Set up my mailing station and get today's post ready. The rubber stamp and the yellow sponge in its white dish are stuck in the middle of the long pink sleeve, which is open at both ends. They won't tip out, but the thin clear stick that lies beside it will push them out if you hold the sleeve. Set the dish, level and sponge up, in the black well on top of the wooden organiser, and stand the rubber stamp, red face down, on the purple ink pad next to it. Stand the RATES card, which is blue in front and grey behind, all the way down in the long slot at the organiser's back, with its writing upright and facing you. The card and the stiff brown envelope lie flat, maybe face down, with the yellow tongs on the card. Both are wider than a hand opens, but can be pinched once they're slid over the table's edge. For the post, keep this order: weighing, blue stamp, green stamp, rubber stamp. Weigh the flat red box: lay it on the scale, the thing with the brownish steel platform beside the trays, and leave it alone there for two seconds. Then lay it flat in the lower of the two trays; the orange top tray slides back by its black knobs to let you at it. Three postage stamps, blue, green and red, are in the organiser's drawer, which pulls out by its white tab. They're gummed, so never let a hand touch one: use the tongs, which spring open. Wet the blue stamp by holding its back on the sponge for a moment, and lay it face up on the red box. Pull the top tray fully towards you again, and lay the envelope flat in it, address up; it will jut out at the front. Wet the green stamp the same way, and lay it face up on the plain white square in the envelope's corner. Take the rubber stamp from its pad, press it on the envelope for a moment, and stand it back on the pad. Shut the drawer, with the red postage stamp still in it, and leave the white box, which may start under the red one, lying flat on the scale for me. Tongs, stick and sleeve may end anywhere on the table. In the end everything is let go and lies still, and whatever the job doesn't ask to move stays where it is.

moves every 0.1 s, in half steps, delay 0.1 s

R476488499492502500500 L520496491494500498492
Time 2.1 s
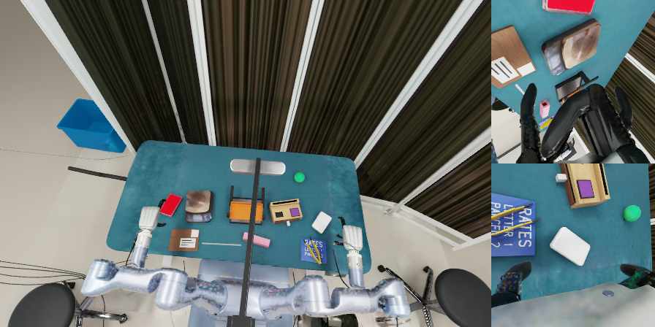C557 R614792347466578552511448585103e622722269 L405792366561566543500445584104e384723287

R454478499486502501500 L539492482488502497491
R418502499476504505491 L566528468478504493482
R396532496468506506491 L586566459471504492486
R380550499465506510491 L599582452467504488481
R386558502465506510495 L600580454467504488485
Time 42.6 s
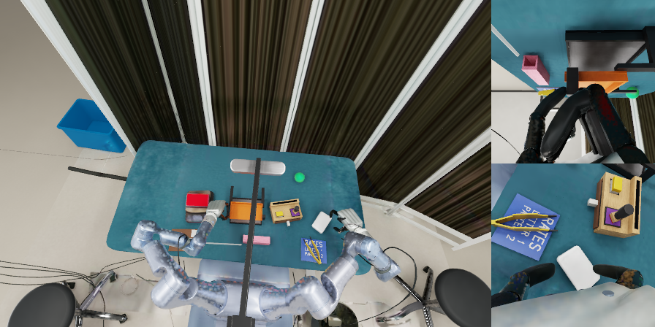C557 R611794358447585508473474593045e606720311 L481811373576564496505500600016e409735325

L505500558
L508500570
L508500570
L508500570
L508500570
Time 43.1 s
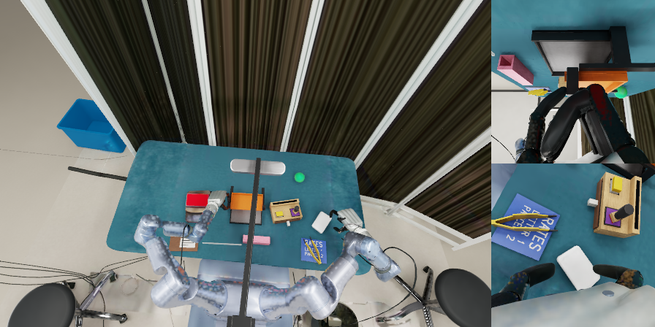C557 R611794358447585508473474593045e606720311 L482811389576564496505500600016e412731329

L507502562
L507502554
L506502538
L505502524
L505502510
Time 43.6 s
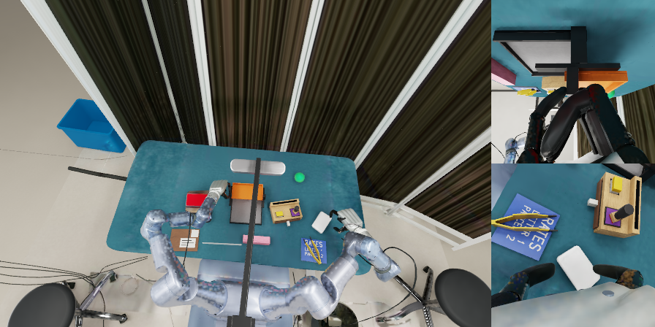C557 R611794358447585508473474593045e606720311 L482811403577564496505500600016e417729333

L506502500
L504502498500502500530
L504502498500502500530
L504502498500502500517
L500500500500500500506
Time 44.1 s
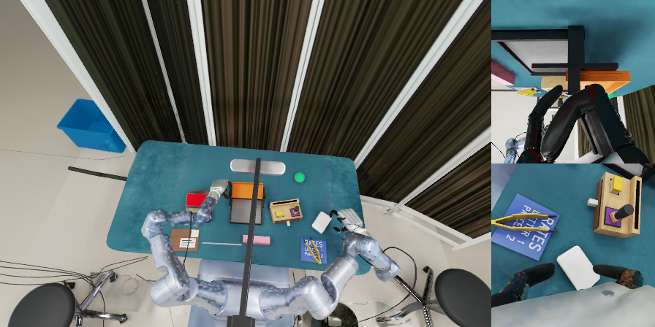C557 R611794358447585508473474593046e606720311 L483811403577564495506500600032e418728333

hold
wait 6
L472486498500498502513
L442472495498496502513
L395492494498494502527
L371520487498494504523
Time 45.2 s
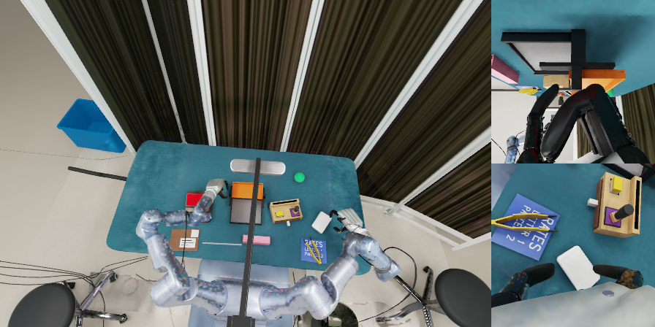C557 R611794358447585508473474593046e606720311 L475809403576564496505501600047e413725330

L361532482496494504531
L363530484496494504524
L375536487498494504526
L395542488498494504518
L447528491498498502509
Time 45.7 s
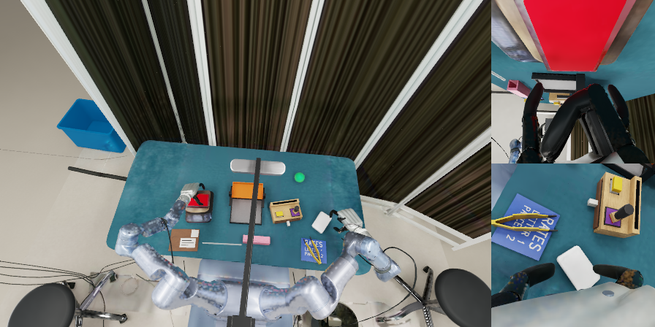C557 R611794358447585508473474593046e606720311 L442817399574567499499503600091e398727317

L488508497
L506496500
hold
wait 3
L500516500
L498534500500502500500
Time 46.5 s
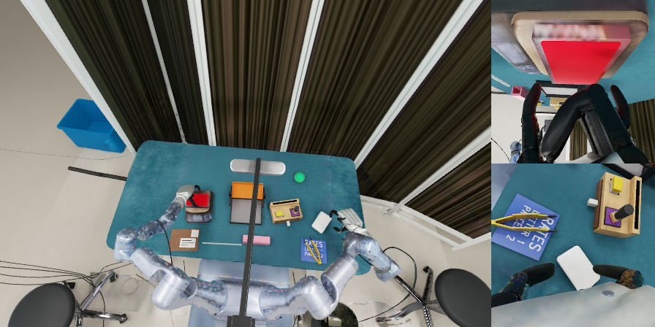C557 R611794358447585508473474593046e606720311 L438819398574567499498503600094e396730314

L502534496
L502524496
L502512500500502498460
L502506500500500498460
L502502500500500500482
